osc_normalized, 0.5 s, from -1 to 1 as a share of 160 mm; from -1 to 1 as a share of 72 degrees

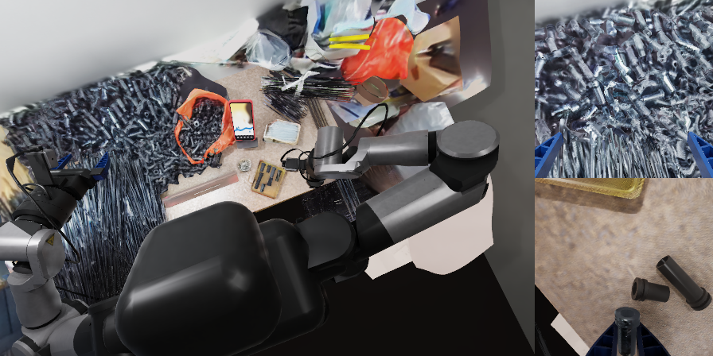R 180 -320 28, -1 0 -100, 87 -50 -1, 14. L 436 310 232, 77 -24 -59, -29 -96 0, 102. Camera 102 -119 875, 15 -5 -99, -35 -94 -1

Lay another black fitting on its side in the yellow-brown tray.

[0.078, 0.254, 0.165, -0.004, -0.001, 0.288, 1.00, 0.000, 0.000, 0.000, 0.000, 0.000, 0.000, -1.00]
